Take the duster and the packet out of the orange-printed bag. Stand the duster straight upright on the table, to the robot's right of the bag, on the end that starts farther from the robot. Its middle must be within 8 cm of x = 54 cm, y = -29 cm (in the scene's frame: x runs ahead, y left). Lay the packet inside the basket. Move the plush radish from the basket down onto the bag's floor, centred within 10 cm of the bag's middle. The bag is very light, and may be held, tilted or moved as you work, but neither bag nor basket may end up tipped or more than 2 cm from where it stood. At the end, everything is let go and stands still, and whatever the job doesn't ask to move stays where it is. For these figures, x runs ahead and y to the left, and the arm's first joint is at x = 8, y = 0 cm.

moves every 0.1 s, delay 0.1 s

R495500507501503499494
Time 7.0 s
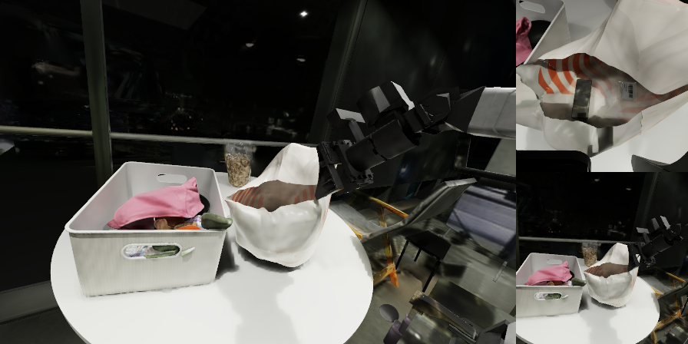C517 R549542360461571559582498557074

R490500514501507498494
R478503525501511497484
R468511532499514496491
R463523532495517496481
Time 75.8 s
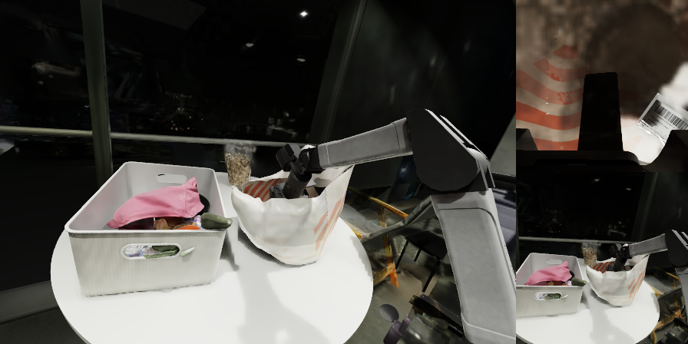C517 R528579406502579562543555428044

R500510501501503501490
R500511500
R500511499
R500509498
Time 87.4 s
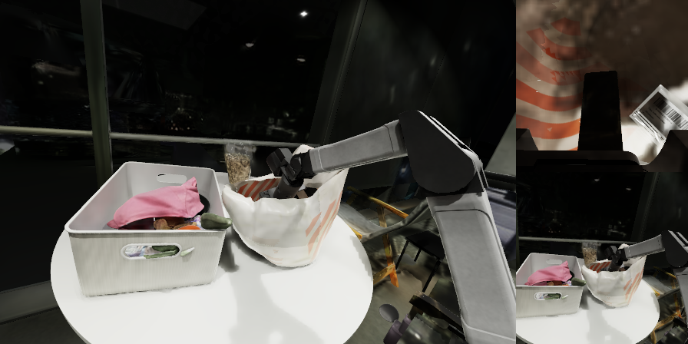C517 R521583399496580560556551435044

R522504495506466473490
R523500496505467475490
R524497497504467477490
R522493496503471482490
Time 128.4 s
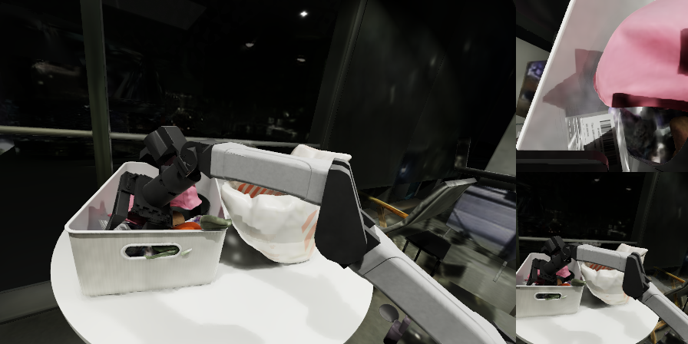C517 R443576339431572508562553558063

R502512499
R501511499
R501510499
R501508498
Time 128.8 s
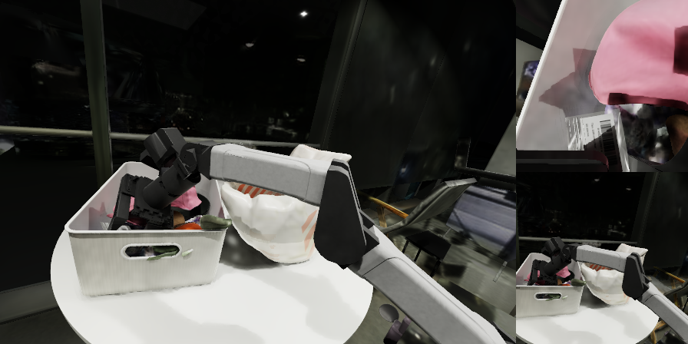C517 R443577340432573508563552558063

R501507498
R500505498
R500503498
R499501498
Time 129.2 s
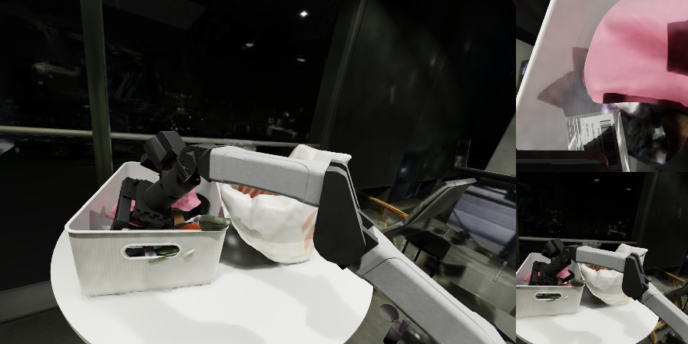C517 R444579340433574508564552557063

hold
hold
hold
R499499499500499500514
R499499500500499500507
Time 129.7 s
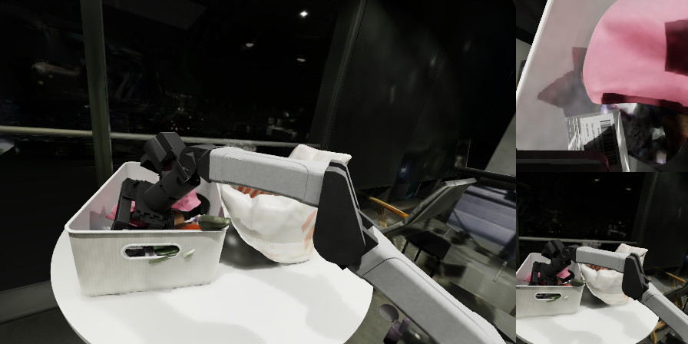C517 R444579340433574508564551557064

R499498500500500501505
R500495499
R500491499
R499488499
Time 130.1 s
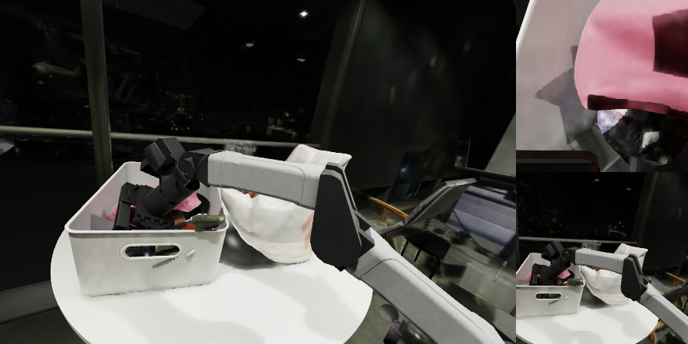C517 R444583340434575508564551557068

R499487499
R499487499
R495481502503497505500
R491475505506495508500
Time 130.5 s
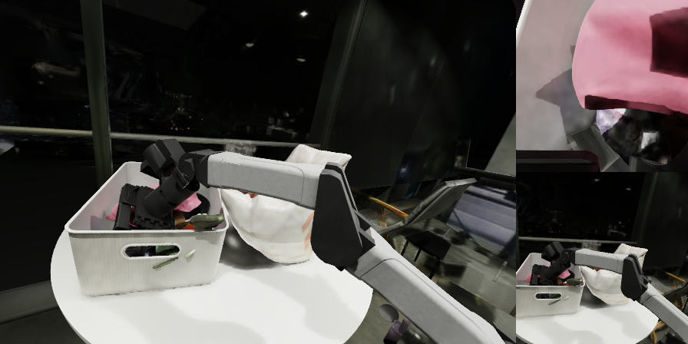C517 R444583340434575508564551557068

R490469507508493509500
R490463509510491510500
R493457508513489509500
R498457506514488507500
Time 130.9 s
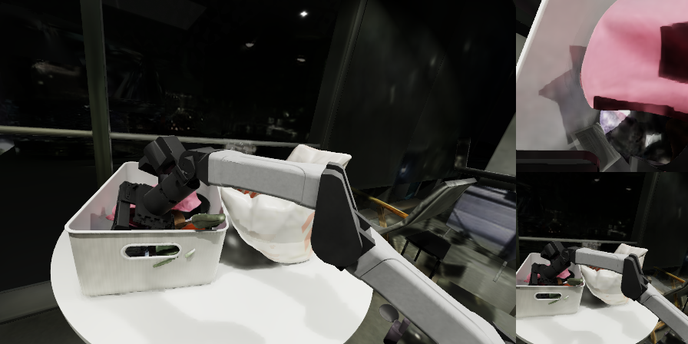C517 R443580340432573507560550562068

R507458503516485503500
R515454501519482501500
R518440499522481503500
R521429497524480505500
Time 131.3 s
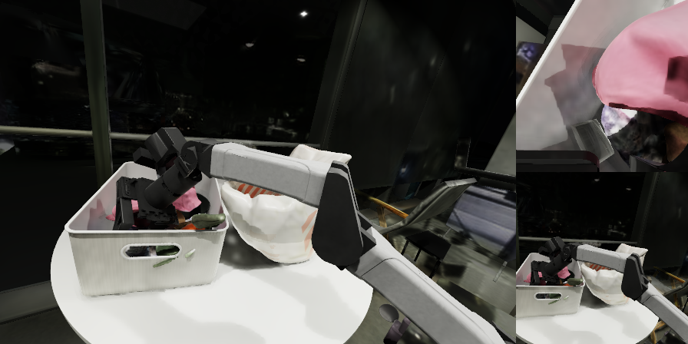C517 R447577340433574506552541575068

R522429497524483506500
R519435497523485507500
R513450497520488506500
R506462498517491506500
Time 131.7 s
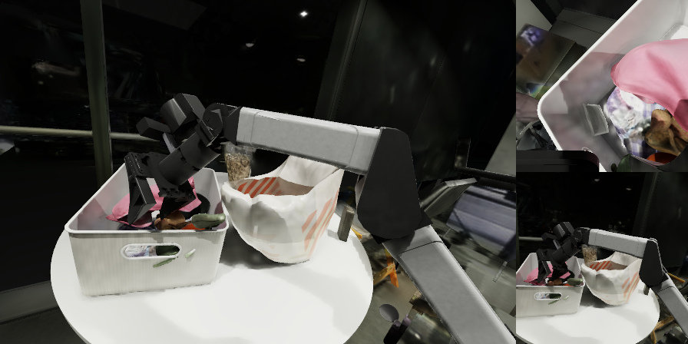C517 R456561337433574506539528588068

R498473503514494506500
R495479507511497506500
R492479510509499507500
R491478510508500508500
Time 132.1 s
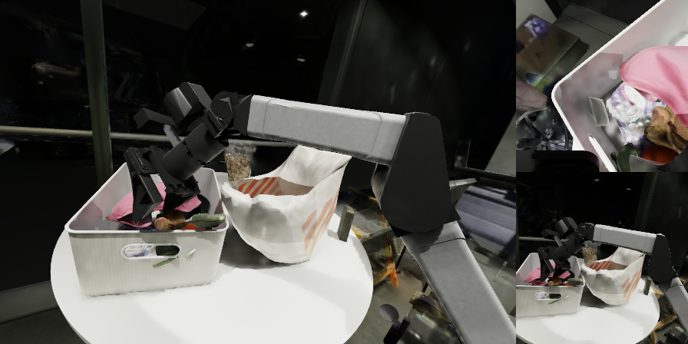C517 R459558335433574505532523592068

R491478510508501508500
R491477510508501508500
R491477509507501508500
R493479507506501507500
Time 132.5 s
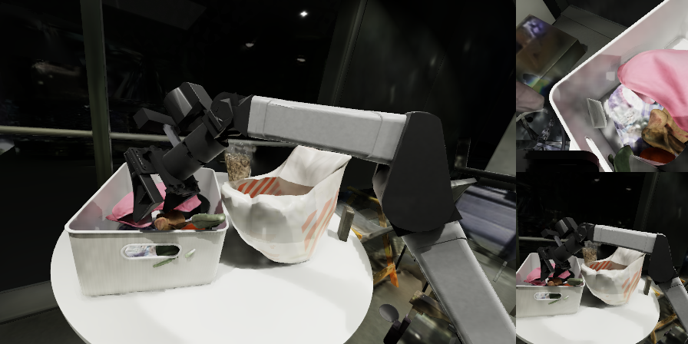C517 R459557336432572508532520593068

R495486504503500504500
R497495501
R499503499
R500505499
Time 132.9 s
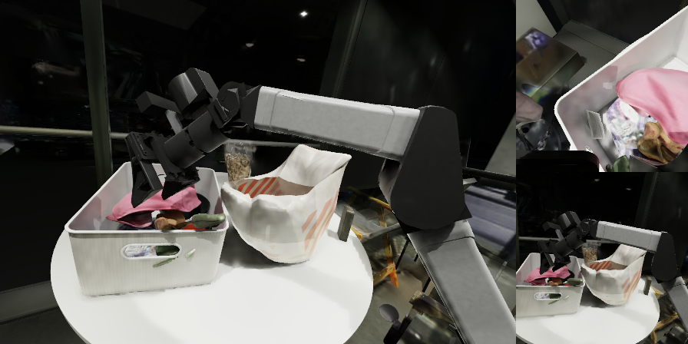C517 R457551338427568511531518593068

R500506499
R500507499
R501508499
R502511499499500497500
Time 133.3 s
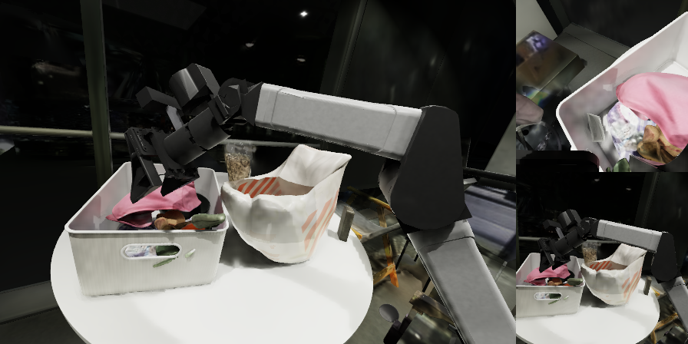C517 R456549338426566512531518594068

R503515498498500496500
R503515498498500496500
R499514510501502499495
R494513523505504502495
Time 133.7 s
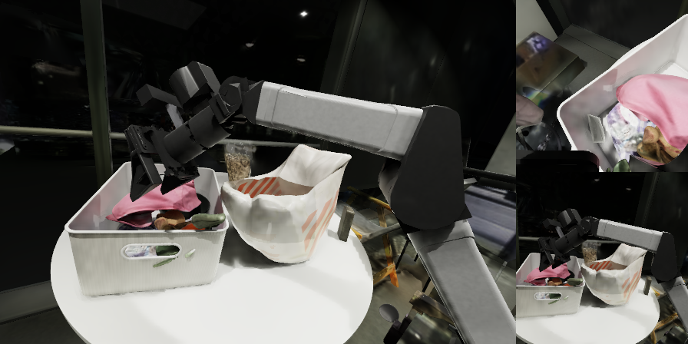C517 R456549338426566512531518594068

R490512545509507505490
R484510562513510510490
R483506580516513513490
R483501589518514515490
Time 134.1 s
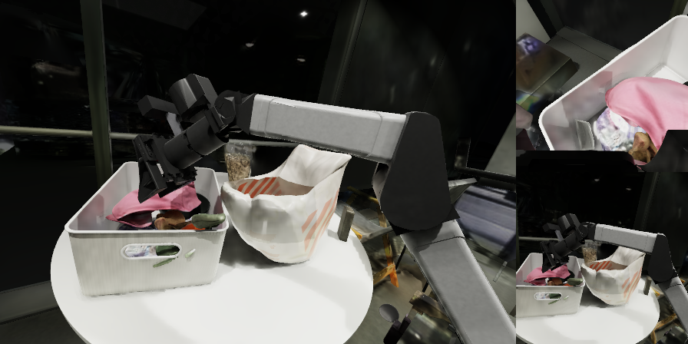C517 R454554346425564518534513593048

R484498586518514516490
R483494581518513516490
R483487570516512516490
R483480562515510516490
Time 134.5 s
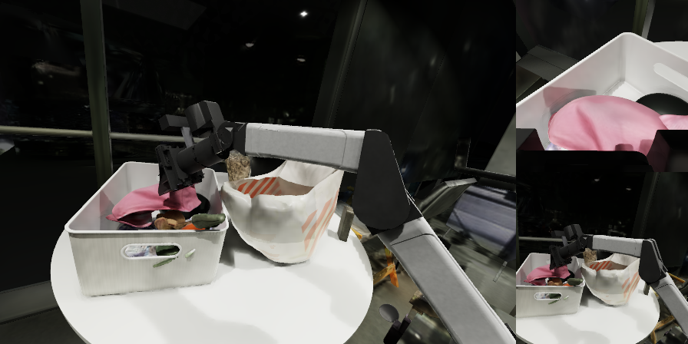C517 R452561369425555536546505589029

R487477550513508515490
R493482542511507512490
R497487531508506508491
R496487522506504507496
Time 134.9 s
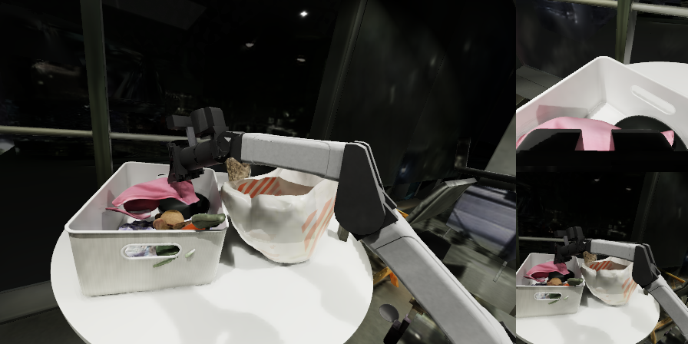C517 R449559381423545545551502586009

R497489516505503505493
R497489512504502505500
R498488512504502505500
R498488512504502505495
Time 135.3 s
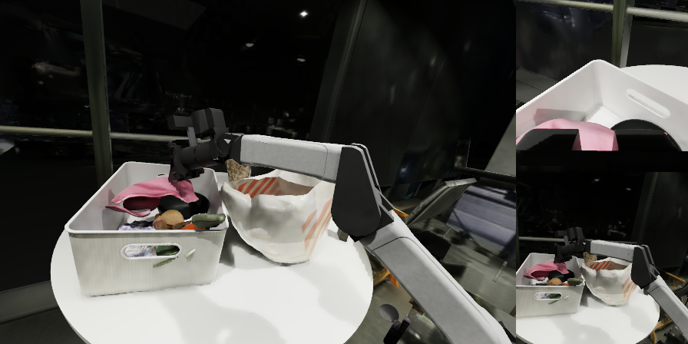C517 R448559383423543547553501585005

R498489511503501505495
R499492509503501504500
R500495505
hold
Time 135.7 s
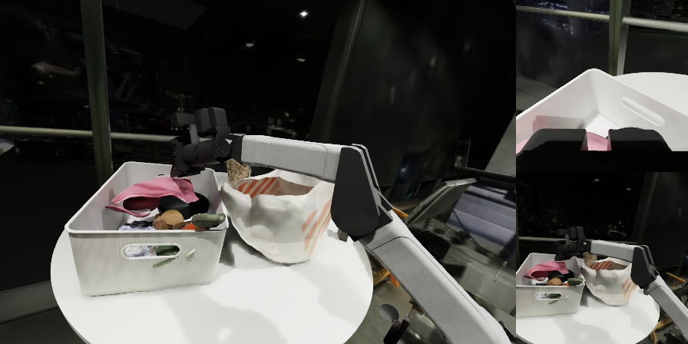C517 R448556386422538550554501584000

R500502497499500499505
R500504496
R501505496
R501505497
R501505498
R501504498
R502504498
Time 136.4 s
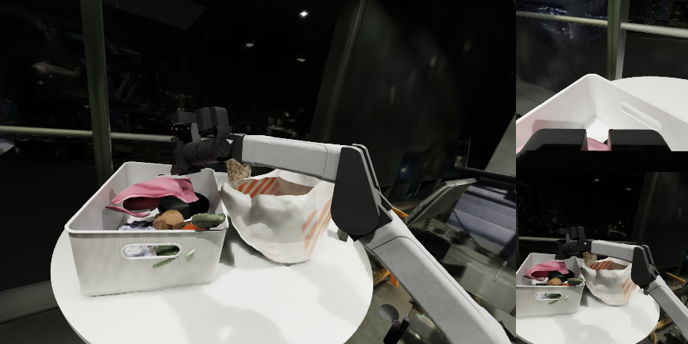C517 R448555387422536550554500584000

R502504498
R501503499
R501502499
hold
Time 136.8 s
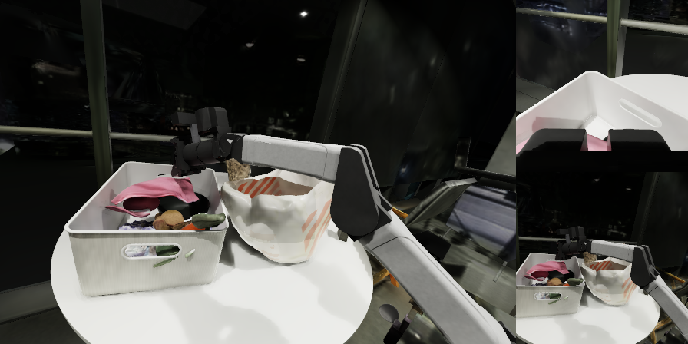C517 R448556387422538550554500584000

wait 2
R499504501
R498508502
R500512499
R501515496500499500500
R504514492500499499500
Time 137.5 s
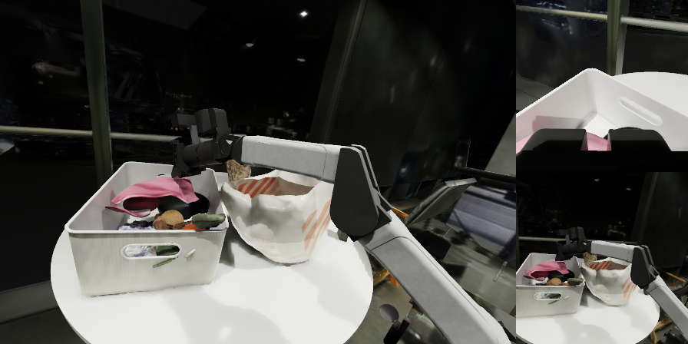C517 R448558387423539550554500584000

R508504487
R512501481498498498500
R513501478497497497500
R512501476497497496500
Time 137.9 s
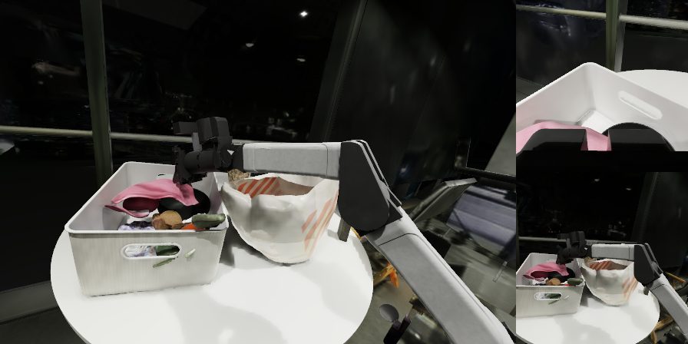C517 R450561386423538551555500584000

R512500475497496497500
R512500474498496497500
R512501474497496497500
R509500480498497497500
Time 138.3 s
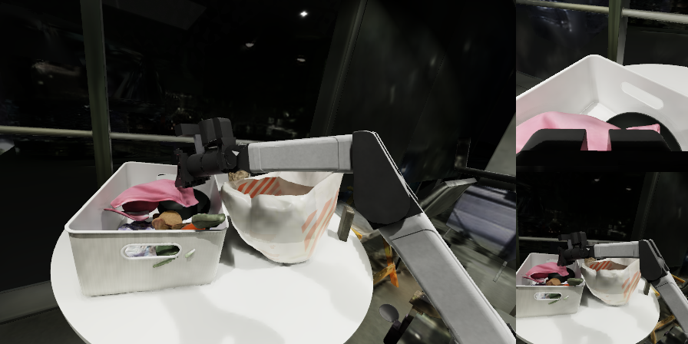C517 R453562382423541549554500584000

R506499484498497498500
R505498488499498499500
R505497488
R505497489498498499500
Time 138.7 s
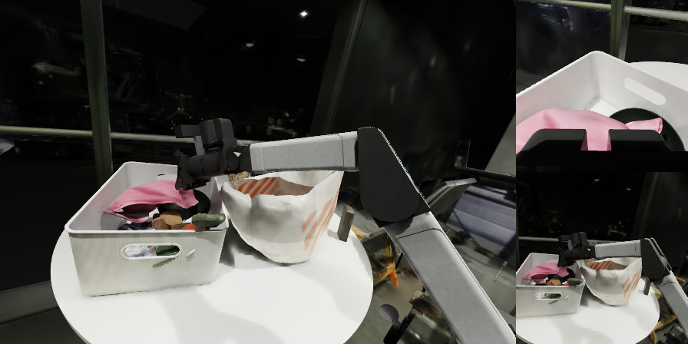C517 R454562380423541549553500584000

R505498489498498498500
R504497491
R503497493
R502497495
